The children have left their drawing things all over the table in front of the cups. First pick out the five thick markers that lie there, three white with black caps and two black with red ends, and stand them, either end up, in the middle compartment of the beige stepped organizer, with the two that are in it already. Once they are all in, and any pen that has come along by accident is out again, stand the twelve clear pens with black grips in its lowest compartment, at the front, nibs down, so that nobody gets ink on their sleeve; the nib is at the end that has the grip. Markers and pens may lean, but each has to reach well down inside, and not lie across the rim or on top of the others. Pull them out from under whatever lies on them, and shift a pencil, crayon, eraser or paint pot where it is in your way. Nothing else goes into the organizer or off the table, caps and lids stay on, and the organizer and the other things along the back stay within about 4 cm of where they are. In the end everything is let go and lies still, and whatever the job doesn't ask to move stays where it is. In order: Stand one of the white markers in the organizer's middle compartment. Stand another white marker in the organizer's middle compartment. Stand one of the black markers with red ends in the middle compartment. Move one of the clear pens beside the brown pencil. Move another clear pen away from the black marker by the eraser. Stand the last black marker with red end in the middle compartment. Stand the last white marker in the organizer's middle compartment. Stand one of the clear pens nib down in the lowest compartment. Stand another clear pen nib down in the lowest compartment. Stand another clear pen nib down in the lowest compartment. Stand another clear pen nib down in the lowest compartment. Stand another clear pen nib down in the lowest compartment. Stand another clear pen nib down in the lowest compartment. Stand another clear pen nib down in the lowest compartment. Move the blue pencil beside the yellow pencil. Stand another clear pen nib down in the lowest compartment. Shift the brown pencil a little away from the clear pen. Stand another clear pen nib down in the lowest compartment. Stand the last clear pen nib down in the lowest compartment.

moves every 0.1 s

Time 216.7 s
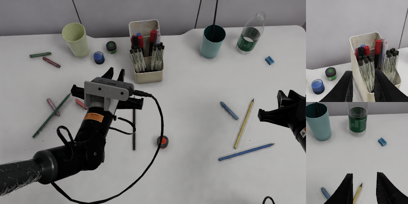C567 R577651325501553585600497501020 L478650339521525594598499478021

L483500487
L488501491
L489502492
L490503492
L491503493
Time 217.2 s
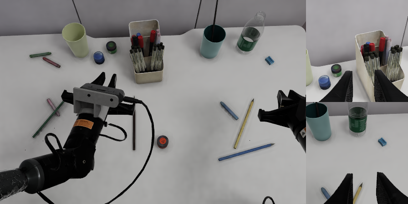C567 R577651325501553585600497501020 L474649336521525594598499478021

L492502494
L492502494
L492503494
L492504493
L492503493
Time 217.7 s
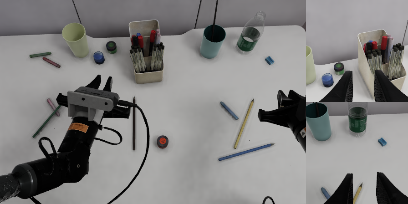C567 R577651325501553585600497501020 L471649334521525595598499478021

L493503494
L495503496
L497504498
L498504498
L497504498
L498504498
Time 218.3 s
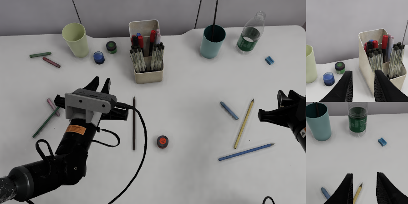C567 R577651325501553585600497501020 L470649333522525594598499478021

L498503499
L498502499
L499501500
hold
hold
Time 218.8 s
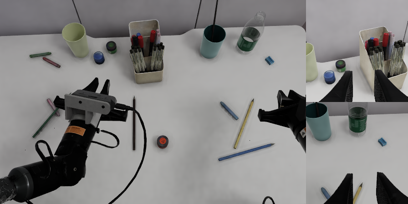C567 R577651325501553585600497501020 L470649332521525594598499478021

hold
hold
hold
hold
hold
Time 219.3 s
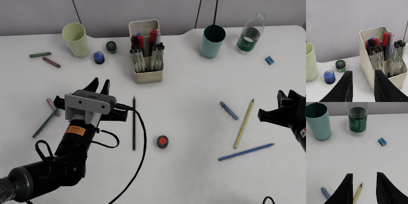C567 R577651325501553585600497501020 L470649332521525594598499478021

hold
hold
hold
hold
hold
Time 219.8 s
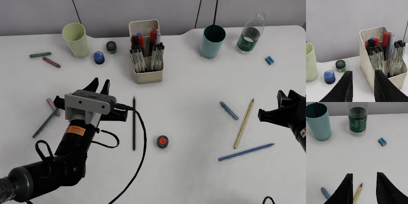C567 R577651325501553585600497501020 L470649332521525594598499478021

done
